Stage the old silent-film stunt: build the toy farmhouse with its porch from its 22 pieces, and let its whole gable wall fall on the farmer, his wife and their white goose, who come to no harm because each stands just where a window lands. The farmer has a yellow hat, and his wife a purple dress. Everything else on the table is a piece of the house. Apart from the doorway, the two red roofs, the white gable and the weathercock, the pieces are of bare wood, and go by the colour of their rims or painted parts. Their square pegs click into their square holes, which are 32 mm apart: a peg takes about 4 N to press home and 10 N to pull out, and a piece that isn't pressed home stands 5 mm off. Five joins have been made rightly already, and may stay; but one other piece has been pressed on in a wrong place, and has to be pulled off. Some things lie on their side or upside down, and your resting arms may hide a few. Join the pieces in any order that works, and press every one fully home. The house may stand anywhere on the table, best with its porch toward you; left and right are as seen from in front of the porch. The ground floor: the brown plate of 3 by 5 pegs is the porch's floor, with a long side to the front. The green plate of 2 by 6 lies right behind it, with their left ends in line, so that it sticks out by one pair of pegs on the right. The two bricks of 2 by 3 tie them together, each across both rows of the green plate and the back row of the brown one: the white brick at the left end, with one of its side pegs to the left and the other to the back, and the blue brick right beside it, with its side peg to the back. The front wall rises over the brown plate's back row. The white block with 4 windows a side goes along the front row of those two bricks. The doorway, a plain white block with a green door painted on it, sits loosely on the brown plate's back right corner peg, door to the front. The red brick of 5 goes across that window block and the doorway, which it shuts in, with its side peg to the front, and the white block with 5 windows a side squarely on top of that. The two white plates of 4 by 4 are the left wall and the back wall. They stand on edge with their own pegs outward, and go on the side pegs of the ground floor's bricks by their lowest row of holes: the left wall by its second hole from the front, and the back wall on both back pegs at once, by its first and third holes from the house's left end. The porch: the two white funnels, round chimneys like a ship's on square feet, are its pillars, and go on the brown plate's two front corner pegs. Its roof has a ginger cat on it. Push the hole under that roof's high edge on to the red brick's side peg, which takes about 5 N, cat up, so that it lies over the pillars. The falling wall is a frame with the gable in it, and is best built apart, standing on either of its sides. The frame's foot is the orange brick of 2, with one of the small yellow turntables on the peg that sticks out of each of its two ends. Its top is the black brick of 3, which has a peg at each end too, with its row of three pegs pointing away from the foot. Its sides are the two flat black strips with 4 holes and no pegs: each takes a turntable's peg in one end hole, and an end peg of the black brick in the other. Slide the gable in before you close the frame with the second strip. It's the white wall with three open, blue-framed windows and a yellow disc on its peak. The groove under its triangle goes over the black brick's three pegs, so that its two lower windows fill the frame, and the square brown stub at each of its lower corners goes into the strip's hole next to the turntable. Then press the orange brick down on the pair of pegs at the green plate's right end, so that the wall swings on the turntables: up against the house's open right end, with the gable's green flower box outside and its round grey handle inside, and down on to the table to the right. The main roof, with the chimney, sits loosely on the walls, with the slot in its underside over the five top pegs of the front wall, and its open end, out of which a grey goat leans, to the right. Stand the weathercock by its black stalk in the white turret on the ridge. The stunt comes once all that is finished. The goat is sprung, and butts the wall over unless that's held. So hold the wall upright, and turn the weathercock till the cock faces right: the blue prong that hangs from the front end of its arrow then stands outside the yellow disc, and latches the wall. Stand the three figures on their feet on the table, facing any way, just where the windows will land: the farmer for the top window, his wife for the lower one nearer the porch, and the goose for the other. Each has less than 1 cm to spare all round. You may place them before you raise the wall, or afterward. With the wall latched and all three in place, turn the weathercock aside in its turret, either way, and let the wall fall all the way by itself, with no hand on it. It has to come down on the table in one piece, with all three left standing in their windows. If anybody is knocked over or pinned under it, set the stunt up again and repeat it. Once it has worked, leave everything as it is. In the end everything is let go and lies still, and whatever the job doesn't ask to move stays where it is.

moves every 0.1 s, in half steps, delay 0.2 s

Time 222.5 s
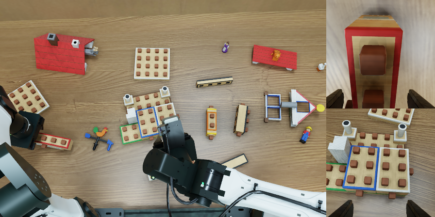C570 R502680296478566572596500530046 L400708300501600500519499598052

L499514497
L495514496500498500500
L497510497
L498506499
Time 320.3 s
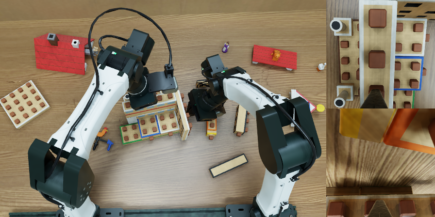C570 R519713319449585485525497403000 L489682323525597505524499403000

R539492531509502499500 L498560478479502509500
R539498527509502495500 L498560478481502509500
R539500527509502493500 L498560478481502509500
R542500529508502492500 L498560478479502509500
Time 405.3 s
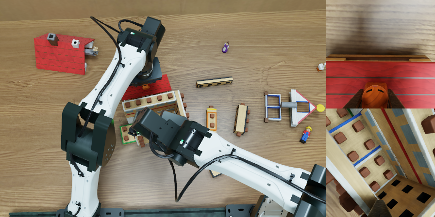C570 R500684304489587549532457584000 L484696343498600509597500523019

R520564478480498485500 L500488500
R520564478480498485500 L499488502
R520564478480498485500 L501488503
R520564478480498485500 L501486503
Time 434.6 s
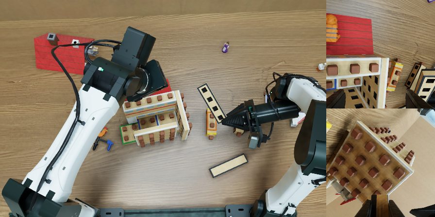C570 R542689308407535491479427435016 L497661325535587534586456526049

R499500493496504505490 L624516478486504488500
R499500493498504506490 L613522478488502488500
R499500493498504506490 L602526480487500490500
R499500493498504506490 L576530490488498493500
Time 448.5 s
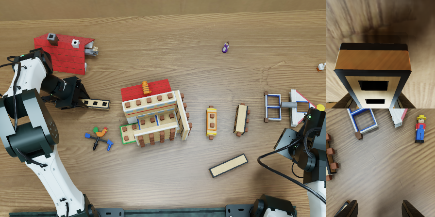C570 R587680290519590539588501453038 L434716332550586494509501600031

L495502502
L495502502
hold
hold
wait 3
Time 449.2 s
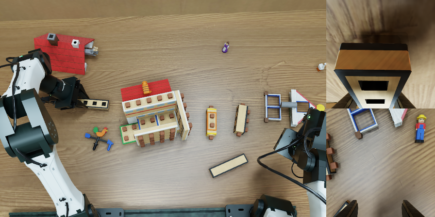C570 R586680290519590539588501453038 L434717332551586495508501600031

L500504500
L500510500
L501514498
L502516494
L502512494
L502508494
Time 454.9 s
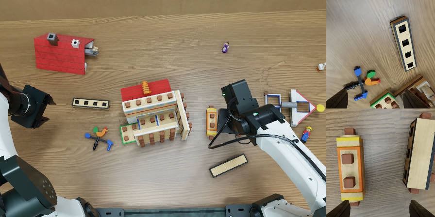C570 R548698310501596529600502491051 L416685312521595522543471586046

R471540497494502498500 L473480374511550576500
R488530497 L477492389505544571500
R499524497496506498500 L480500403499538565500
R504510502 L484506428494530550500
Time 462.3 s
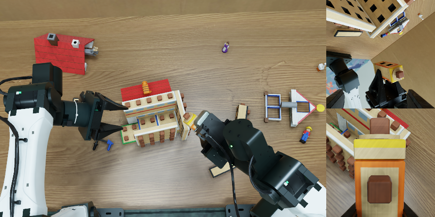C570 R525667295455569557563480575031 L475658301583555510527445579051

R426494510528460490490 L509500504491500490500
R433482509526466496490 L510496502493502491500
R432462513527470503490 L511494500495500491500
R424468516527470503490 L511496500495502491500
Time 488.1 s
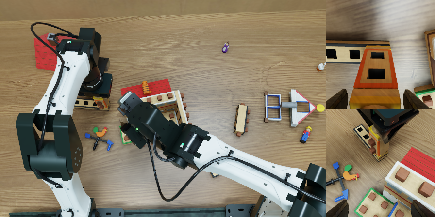C570 R477676308446568550568500574054 L448699332500600496600500491046

R574418542492518503500 L502388512518500499500
R591426542487522499500 L491376507520496500500
R601426538484526498500 L476374496524492499500
R605422533486526498500 L462376486529488499500
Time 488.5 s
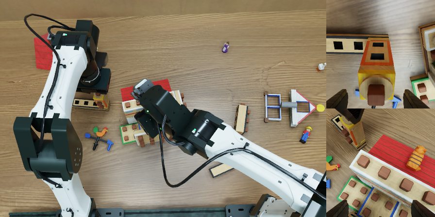C570 R489672314456576549575500566054 L448690332500600496600500491046

R605420518485526500500 L437400463527480498500
R607422508484526502500 L425422445527476498500
R605424498484526502500 L418444422526472500500
R602428490484528502500 L420454417528472501500
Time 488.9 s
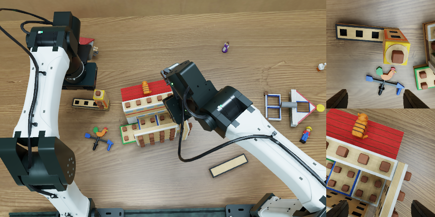C570 R511667317475587542585500552054 L440677328500600504600500500046

R591460501478528502500 L428462409532470502500
R581492514472530499500 L434466405533470503500
R571524532470532498500 L443478398533468505500
R562548543468532499500 L448488396532468507500
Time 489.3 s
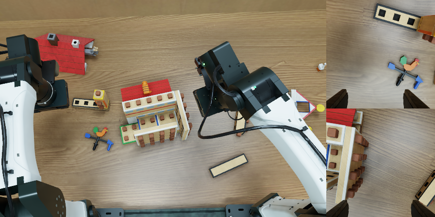C570 R531662316488594531593501536054 L425673314496599516598501519046

R561564551467532501505 L459504396529468508500
R559568557469534502505 L464514398528468510500
R562576554470534505505 L477518415526472511500
R565580547469534507500 L484520428524478510500
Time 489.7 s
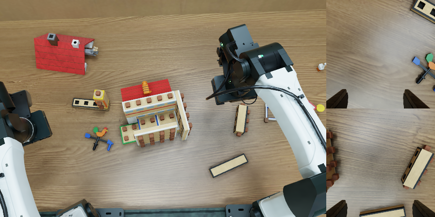C570 R544673322497599512599501516058 L414674295486595529591501541046

R571580538471536507500 L493514454518486508500
R570580534471536507500 L499510471513492505500
R564576529476532510500 L503508493506498500500
R555574529481530509500 L502510501500500496500
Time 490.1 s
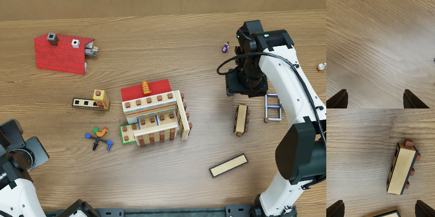C570 R558689328499600492600501495061 L410679283476591535584501554046

R537566509484522508505 L502504505
R524562495484516508505 L502498505
R508542492491510507500 L502492505506502500500
R501530492495506507500 L502490505506502500500
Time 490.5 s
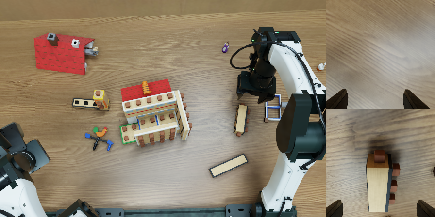C570 R568702330495597477598500480064 L410682282478592533584501555046

R494516498499502502500 L504492506506502500500
R493510501501498498500 L504492506506502500500
R495506502 L505492504506502500500
R497504503 L505492504
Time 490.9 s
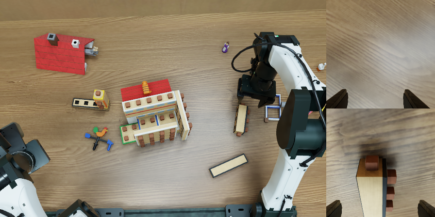C570 R569706328494597475597500478066 L410682282478592533584500555046

R496504500 L505490504
R496504500 L502490505
R495504502 L502490505
R497504503 L503490503
R497504503 L505490504
R497504503 L504490506
R497504503 L504490506
R497504503 L504490506
R496504500 L504490506
R496502500 L504490506
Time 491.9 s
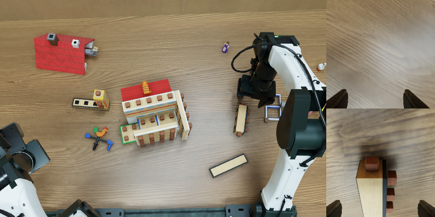C570 R569707328494597475597500477066 L410682282478592533584500555046

L503490503
L503490503
L501492503
L501494503
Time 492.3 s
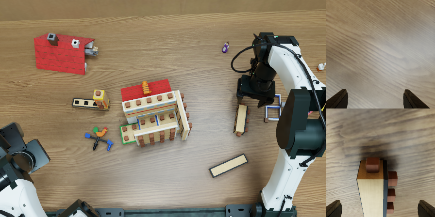C570 R569707328494597475597500478066 L410682282479591534584499554046

L501494503
L499494502
L499494502
L499494502
L499494502
L499494502
L499494502
L499496502
L499494502
L500496500
hold
R500506500
R499512497
R499526493
R497536486
R498530484
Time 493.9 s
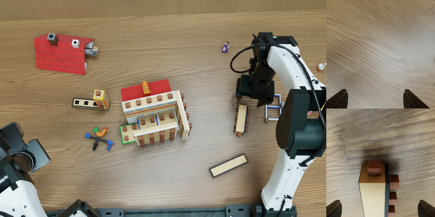C570 R569708329494597476598500478066 L411681282478591535584499554046

R497528486
R498524488
R498522488
R499520487
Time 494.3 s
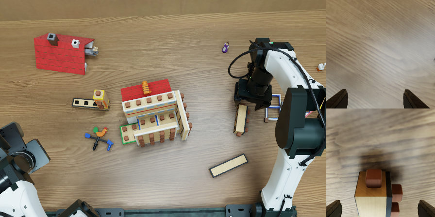C570 R568713328494597476598500478066 L411681282478591536584499554046

R498518488
R498518488
R498520488
R499514491
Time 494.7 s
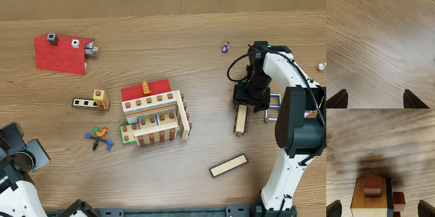C570 R568716327494597476598500478066 L411681282478591536584499554046

R499510491
R500506494
R500504494
R500504494
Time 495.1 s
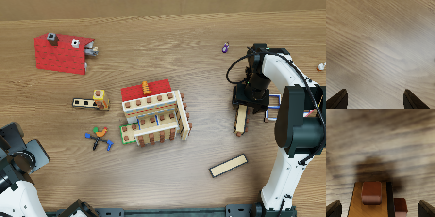C570 R568717326494597476598500478066 L411681282478591536584499554046

R500504494
R500504494
R500502496
hold
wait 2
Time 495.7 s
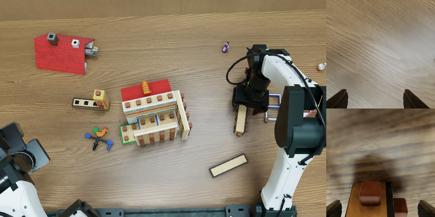C570 R568718326494597475598500478066 L410681282478591536584499554046

R500500500500500500460
R500500500500500500460
R500500500499500502460
R500500500500500500460
R500500500500500500460
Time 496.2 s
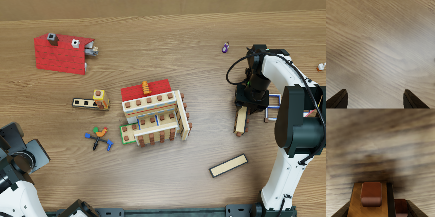C570 R568718326494597475598500478043 L410681282478591536584499554046

R500500500500500500460
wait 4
R501468513507504505490 L503478519506502502500
R501438529514506508490 L505458535512504503500
R493424532519512512490 L516448554515508500500
R483414534522518516490 L531454565515512495500
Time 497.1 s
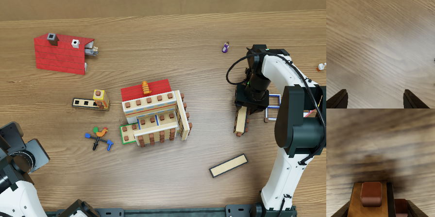C570 R568718326494597475598500478043 L410680283477590537584499554046

R471398529522530524490 L551454580514516488500
R461386531525542532490 L562448591516520487500
R445386527523554542490 L573442595518520484500
R433390520520562550490 L582444595518520482500
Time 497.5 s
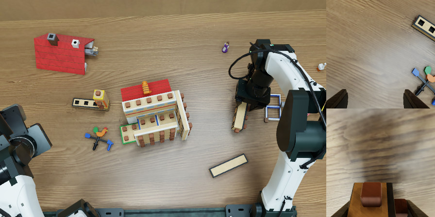C570 R565710327487597479595506470043 L416671294482587547590495544046

R424382516515566558490 L590444590517520481500
R422376511512566566490 L597446584516522478500
R424362511507564572490 L605446576514522478500
R424350505503560575490 L610448570512522477500
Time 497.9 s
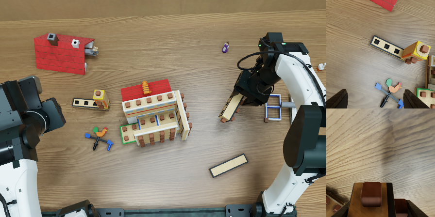C570 R556698329464593494580527446043 L429661309495582557595485529046

R427342498500552578490 L618450560510522476500
R431336489497546581490 L620454555508522475500
R438334478492538581490 L624456545506522476505
R445334471490532580490 L627456538504522476505
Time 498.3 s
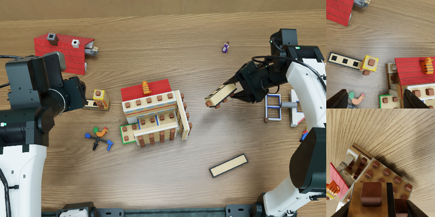C570 R546680330437577509549548427043 L447651320513577562596475512046

R453348467489524573490 L631458529502522475500
R463360465490516565490 L632460521502522475500
R474388470491510553490 L634462511499522476500
R483410473494506541490 L635464504497522477500
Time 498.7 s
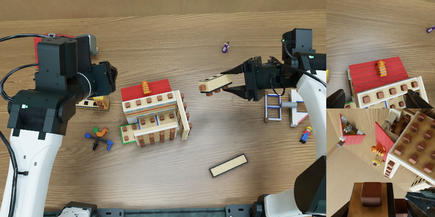C570 R538661328418554519518555419043 L467643326530572562593464496050

R488452486494502526490 L636464496495522476500
R491484496492500514490 L635468489495522476500
R494490498496500509490 L634468480492524477500
R496490498499500508490 L633470473491524479500
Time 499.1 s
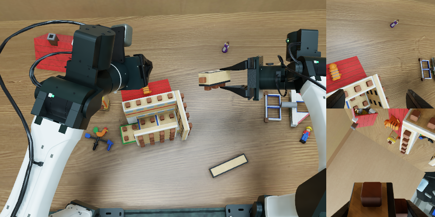C570 R536654326412543519506552415043 L489636326547567557587454482050

R496486498501498507490 L625478472491522481500
R497484497501498507490 L616488472490518483500
R497484497503498508490 L592498482491512485500
R497482497503498508490 L576504489491510490500
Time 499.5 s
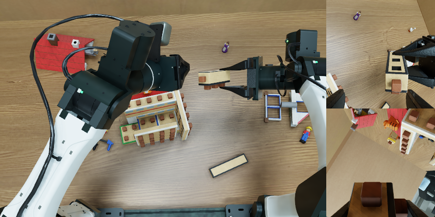C570 R536655326412543519505550413043 L510630321561562549579446471050

R497482497503498508490 L545512501493502495500
R497482497503498508490 L528514510496496498500
R497482497503498508490 L513528510494498504500
R497482497503498508490 L508548508491500507500
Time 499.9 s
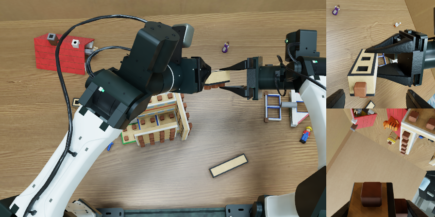C570 R536655326412543519505549413043 L519629319567560545574441468050

R497482497503498508490 L508546508491502507500
R497482497504498506490 L508544506491502507500
R497484497502498505490 L510536502493502506500
R499488497 L510534502493502506500
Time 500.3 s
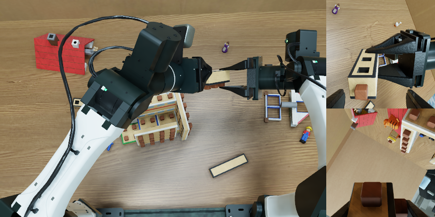C570 R535654326411541519505550413043 L520631320566560544574441469050

R501488498 L509534504493502506500
R500490500 L509534504493502506500
R500490500 L510534502493502506500
R500490500 L510534502493502506500
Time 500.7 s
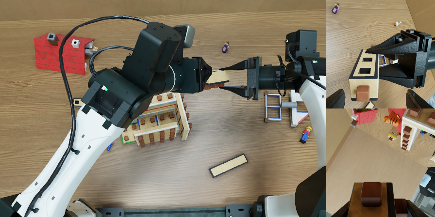C570 R535654326410540518505549413043 L520631320566561544574441469050

R500490500 L510534502493502506500
R500490500 L509534504493502506500
R500490500 L509534504493502506500
R500490500 L507530503496502505500
R500490500 L506524500496502505500
R500490500 L506520500
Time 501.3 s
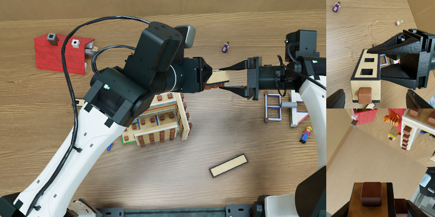C570 R535654326410540518505549413043 L520632320566562543575441469050

R500490500 L506516500
R500492500 L504516500
R500492500 L504516502
R502492501 L504516502
R500492500 L506516500
R499492502 L506516500
R499492502 L506516500
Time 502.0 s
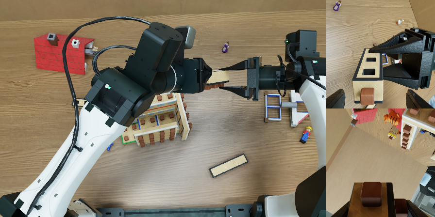C570 R535654325410540518504549413043 L520633320566562543575442469050

R501492503 L504516502
R501492503 L504516502
R501492503 L506516500
R501492503 L506516500
R501492503 L501502498497502501500
R499492502 L496488498
R499492502 L494488498496502498500
R499492502 L495486502497502497500
R501492503 L505518509494500500500
R501492503 L520538510492498503500
